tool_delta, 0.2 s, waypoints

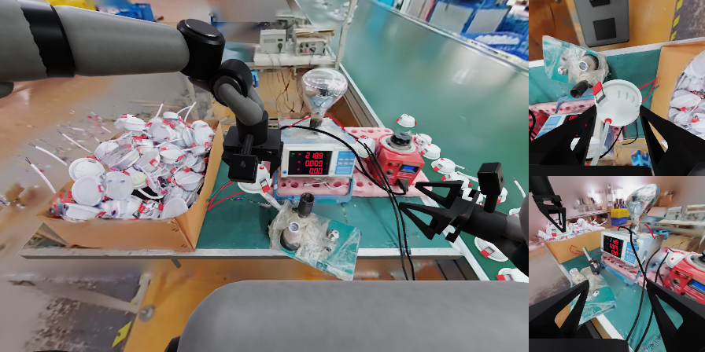R 317 359 289, -67 21 71, 74 7 67, 88. L -22 325 331, 0 100 -1, -99 0 13, 67. Base. Camera 556, 0 72 70, 100 0 0

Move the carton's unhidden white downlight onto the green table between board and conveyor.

R505488520509501497501 L494473502500500504478
